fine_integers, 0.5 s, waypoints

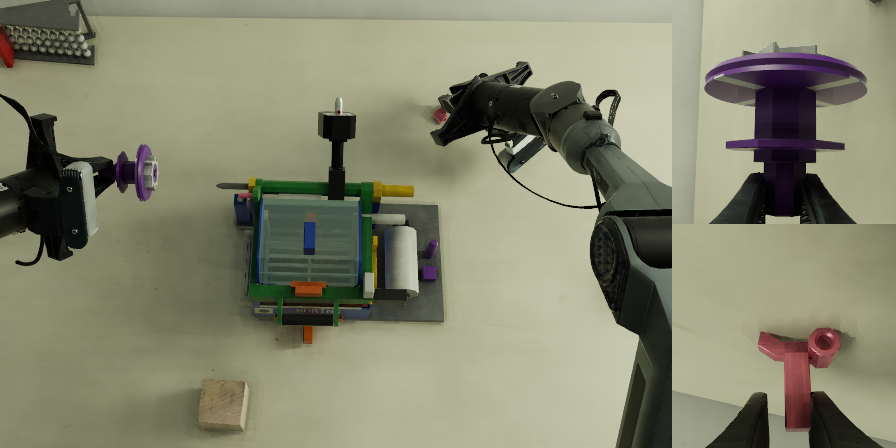R 570 -192 42, 59 40 -70, -65 76 -10, 19. L 394 254 126, 65 -50 -58, -66 1 -75, 17. Camera 3 2 849, 42 -3 -91, 0 -100 4
56990,-19158,4233,-8631,21985,2242,1925,39350,25395,12627,-15957,20560,-13072,1690

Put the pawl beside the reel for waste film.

56834,-18686,4221,-8874,21931,2236,844,39341,25391,12636,-15954,20563,-13077,0
